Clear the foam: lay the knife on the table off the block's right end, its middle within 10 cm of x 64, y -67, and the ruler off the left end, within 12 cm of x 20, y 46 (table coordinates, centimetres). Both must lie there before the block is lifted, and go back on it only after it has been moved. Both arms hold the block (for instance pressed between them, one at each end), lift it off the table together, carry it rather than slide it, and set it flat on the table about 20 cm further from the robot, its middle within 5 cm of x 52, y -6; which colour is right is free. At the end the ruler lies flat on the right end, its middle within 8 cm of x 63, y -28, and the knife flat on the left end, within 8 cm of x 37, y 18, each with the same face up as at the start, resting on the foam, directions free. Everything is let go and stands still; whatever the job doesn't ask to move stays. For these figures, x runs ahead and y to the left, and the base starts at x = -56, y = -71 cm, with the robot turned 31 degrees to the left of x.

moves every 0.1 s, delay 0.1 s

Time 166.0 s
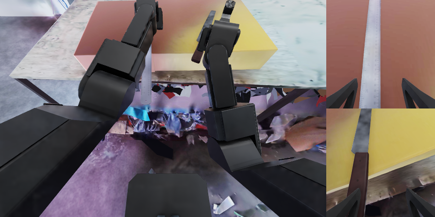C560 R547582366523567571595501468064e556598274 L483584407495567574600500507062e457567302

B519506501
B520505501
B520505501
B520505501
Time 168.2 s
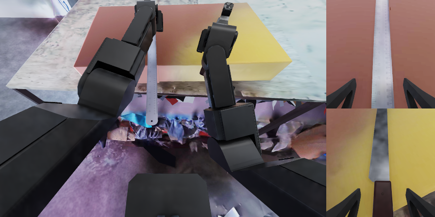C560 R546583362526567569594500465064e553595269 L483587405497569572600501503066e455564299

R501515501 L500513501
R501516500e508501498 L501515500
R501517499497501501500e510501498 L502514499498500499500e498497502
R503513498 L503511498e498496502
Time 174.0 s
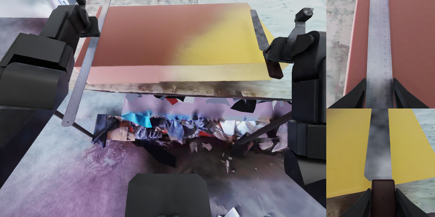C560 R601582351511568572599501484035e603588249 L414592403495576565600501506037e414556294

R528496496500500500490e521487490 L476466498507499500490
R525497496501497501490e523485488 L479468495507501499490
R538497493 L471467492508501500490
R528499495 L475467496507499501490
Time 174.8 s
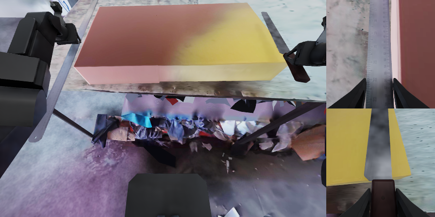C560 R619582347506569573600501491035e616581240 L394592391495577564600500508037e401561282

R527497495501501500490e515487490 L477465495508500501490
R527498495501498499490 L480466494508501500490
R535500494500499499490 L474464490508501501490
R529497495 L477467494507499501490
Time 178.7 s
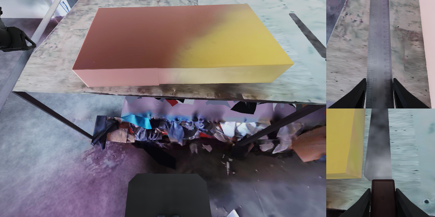C559 R654580347500568573600500499035e635564237 L366581373492573568599500512037e388558265

B520501498
B520500498
B520500498
B520500498
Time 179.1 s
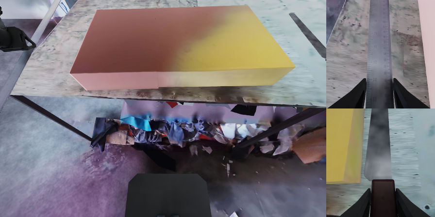C559 R652580348500568573600500499035e633564239 L364581375492573568599500512037e386558267

B520500498
B520500498
B520500498
B520500498
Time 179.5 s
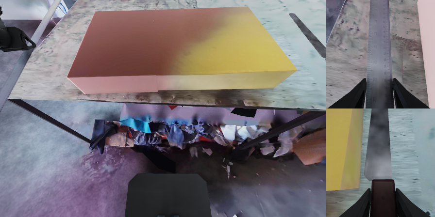C560 R656581349499568573600500501035e638564240 L367581372491573568599500513037e390558264

B520500498
B520500498
B520500498
B520500498
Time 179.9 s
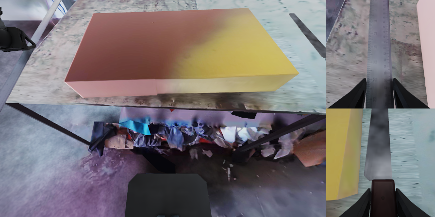C559 R656578344501568573600500499035e636561234 L368579371492573568599500511037e389556263

B520500498
B520500497
B520500497
B520500498
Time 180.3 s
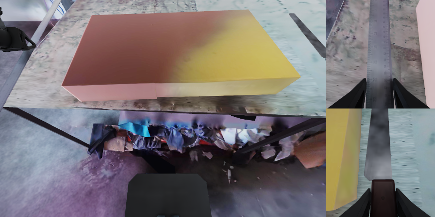C560 R654581346501568573600500499035e634565237 L366582375492573568599500511037e387559266

B520500498
B520500498
B520500498
B520500498
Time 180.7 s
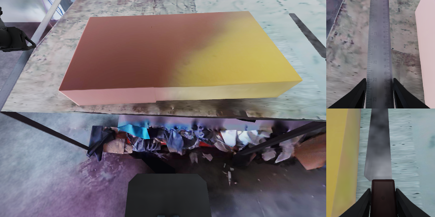C559 R652583349500568573600500499035e633566240 L364584375492573568599500512037e386561267

B520500498
B520500498
B520500498
B520499497
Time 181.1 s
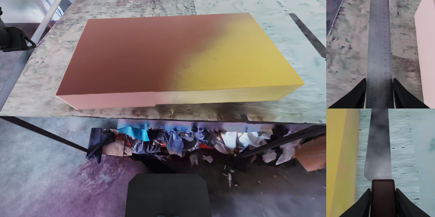C561 R653583345500568573600500500035e634566236 L364584370491573568599500512037e387561262

B520499498
B520499498
B520499498
B520499498
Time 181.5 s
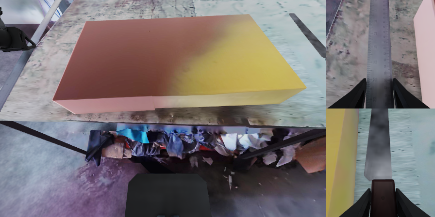C560 R653581348500568573600500499035e633565239 L364582375492573568599500511037e386559267

B520499498
B520499498
B520499498
B520499498
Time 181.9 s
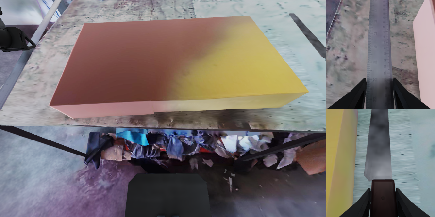C560 R653585349500568573600500499035e634569240 L365586377492573568599500511037e387563269

B520499498
B520499497
B520499497
B520499498
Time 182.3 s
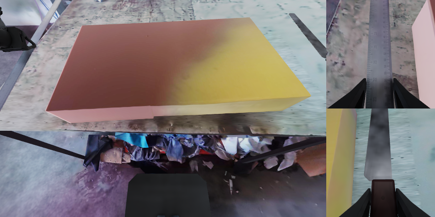C560 R653581347500568573600500499035e634564238 L365582374492573568599500512037e387559266

B520499498
B520499498
B520499498
B520499498
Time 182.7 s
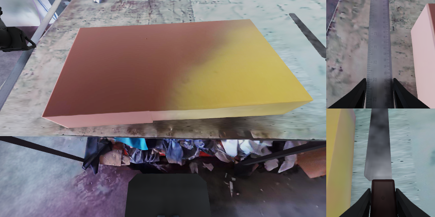C560 R649582349501568573600500499035e629566239 L361583377492573568599500511037e382560269

B520499498
B520499498
B515499498
B510499499
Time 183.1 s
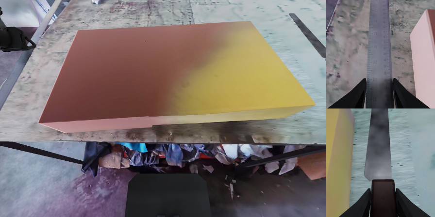C560 R652584347500568573600500500035e634567237 L364585371491573568599500513037e387562263

B505499499
hold
hold
hold
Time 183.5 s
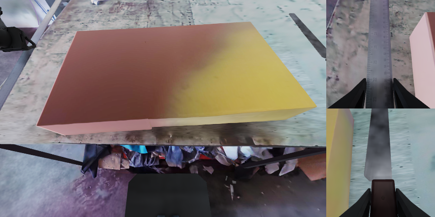C559 R652581350499568573600500501035e634565240 L363582372491573568599500513037e387559265

hold
R500509497 L501510500
R500519495 L501520500
R501534490 L503536498
R502545486497500501490 L503546496497501500490
R500548486497500502490 L506554494495502500490
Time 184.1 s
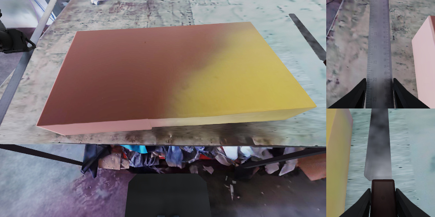C559 R653588349500566575600499502035e634566238 L361587373490570571599500514037e387560264

R500546487497501502490 L508555495495501500490
R501544487498501502490 L509553496496502500490
R500544487 L510553496496502501490
R500534488497501501490 L509540496495502501490
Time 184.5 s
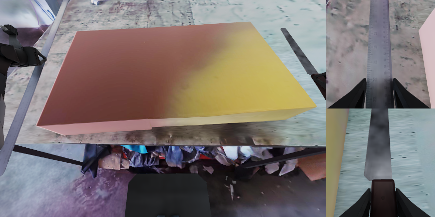C559 R653602346499566575600499502035e632569236 L361602373490570571599500515037e389563265

R498532489497500501490 L509537495495502500490
R498530491 L507537496496502501490
R498532490497500502490 L508537496496502501490
R496534488496500502490 L510532498496502501490
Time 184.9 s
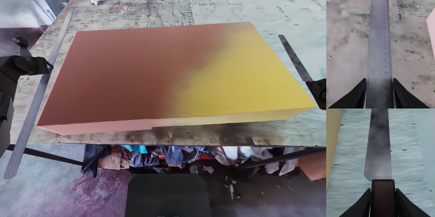C559 R654610344499566575600499501035e631571235 L361614371490571569599499515037e391564266

R496524491 L509519500497502501490
R497520493 L508513501498502501490
R497518495 L507510503
R497519494 L508511504498503501490
